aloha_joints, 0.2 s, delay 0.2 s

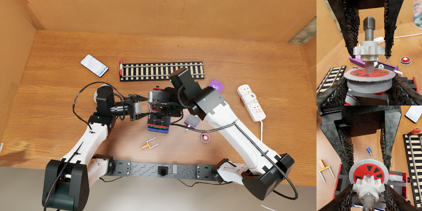R joints 40 85 81 -54 -22 -49, 245 32 242, 11 59 -80, 99 2 16, 33. L joints -5 72 28 17 73 40, 249 67 207, 17 -98 -13, -96 -13 -25, 47. Camera 28 31 901, 31 1 -95, 5 -100 1
[-0.093, 1.250, 0.483, 0.300, 1.267, 0.704, 0.50, 0.703, 1.490, 1.417, -0.951, -0.389, -0.851, 0.35]

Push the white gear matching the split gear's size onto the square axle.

[-0.088, 1.248, 0.473, 0.305, 1.253, 0.705, 0.32, 0.703, 1.505, 1.409, -0.948, -0.380, -0.856, 0.16]
